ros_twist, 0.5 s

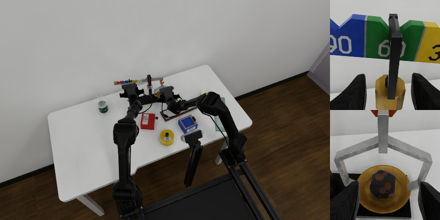R 511 -117 92, 87 -13 -47, -15 -99 0, 50. L 597 80 164, 96 -14 -25, -15 -99 0, 39. Camera -316 243 1181, 53 -23 -81, -40 -92 0

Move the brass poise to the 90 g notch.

right_twist: {linear: {x: 0.000, y: 0.000, z: 0.000}, angular: {x: 0.00, y: 0.00, z: 0.00}}
right_gripper: {position: 0.050}
left_twist: {linear: {x: -0.001, y: 0.000, z: 0.001}, angular: {x: 0.01, y: 0.01, z: 0.01}}
left_gripper: {position: 0.014}
